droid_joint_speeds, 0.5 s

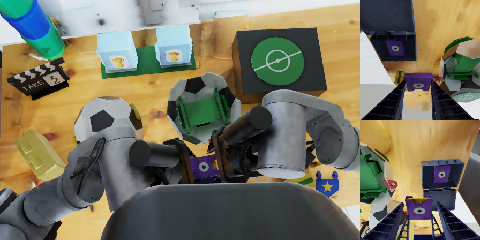R joints -43 -51 46 -133 -65 89 71, 226 -78 151, -2 20 -98, -99 -14 0, 63. L joints -29 24 -43 -133 40 98 -84, 220 -35 152, 7 -39 -92, 98 17 0, 47. Camera 139 2 888, 26 -1 -97, -4 -100 0

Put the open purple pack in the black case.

[-0.02, 0.05, 0.02, 0.01, 0.02, 0.01, 0.03, 0.97, 0.00, 0.00, 0.00, 0.00, 0.00, 0.00, 0.00, 0.98]
